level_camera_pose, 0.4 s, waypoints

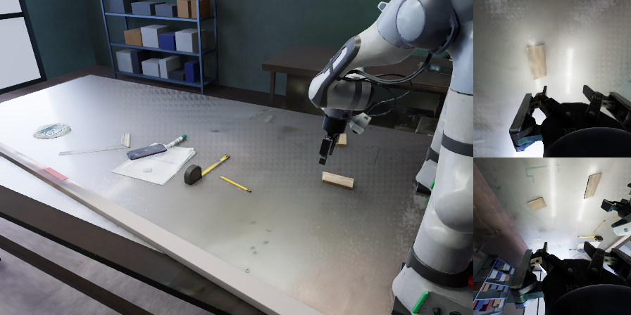R 471 321 1292, -42 88 23, -51 -2 -86, 88. L 313 601 1044, -11 99 -3, -48 -8 -87, 88. Camera 728, 0 49 87, 100 0 0
R618580573458588523449498414088 L578650511489599497452492413088

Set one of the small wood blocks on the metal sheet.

L595657521500600500453500411088
